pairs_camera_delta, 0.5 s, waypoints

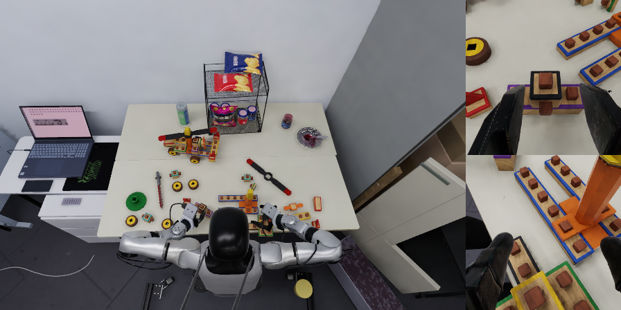R 114 265 1111, -73 -4 69, 48 -74 47, 70. L -147 245 1118, 43 -37 82, 86 43 -26, 45. Camera 1169, 2 -53 -85

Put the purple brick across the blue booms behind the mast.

R: position x=+0 y=+0 z=+0 grip=+1 | L: position x=+7 y=-2 z=+37 rotation rx=+0.2 ry=-0.9 rz=-0.3 grip=+1
